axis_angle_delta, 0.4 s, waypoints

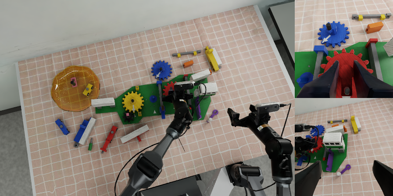R 253 -318 257, 73 2 -69, -10 -99 -14, 90. L 451 -122 86, 71 -12 -70, -17 -98 0, 24. Camera 167 97 1180, 25 -7 -97, -27 -96 0

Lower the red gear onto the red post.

right position: 0.0 0.0 0.0; rotation: 0.79 0.62 0.00 0.1; gripper: 9.0
left position: 0.0 0.0 -0.9; rotation: 0.58 0.81 -0.11 0.4; gripper: 0.0
